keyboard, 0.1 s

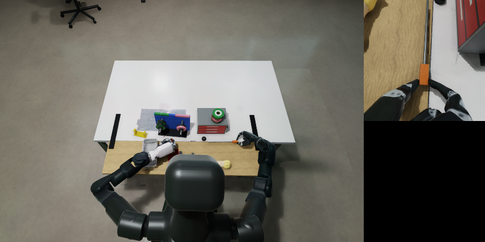R 334 1228 619, -57 82 -2, -5 -1 100, 13, tips 8 95 172, 9 130 185, -5 90 119, -23 94 124, -42 95 121. L -93 1162 593, 9 26 96, 100 0 -9, 39, tips -14 106 165, -14 168 173, 1 110 113, 22 112 112, 38 116 113. Camera 1257, -1 85 53, 100 1 0

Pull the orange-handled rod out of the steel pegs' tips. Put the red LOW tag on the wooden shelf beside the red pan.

R> a1 f3 x13 L> x39
